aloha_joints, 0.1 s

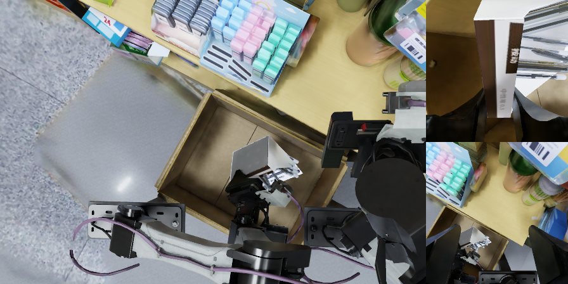R joints 40 48 74 -66 33 23, 194 -172 314, 84 0 -54, 1 -100 2, 87. L joints -98 155 44 24 -52 -41, 88 5 -211, 77 -14 -62, -56 -60 -56, 29. Camera 144 -12 872, 3 9 -100, 2 -100 -9
[-1.715, 2.707, 0.770, 0.413, -0.902, -0.710, 0.34, 0.699, 0.836, 1.286, -1.156, 0.574, 0.401, 1.00]

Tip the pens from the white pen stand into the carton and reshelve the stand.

[-1.743, 2.787, 0.812, 0.219, -1.035, -0.545, 0.26, 0.699, 0.836, 1.286, -1.156, 0.574, 0.401, 1.00]
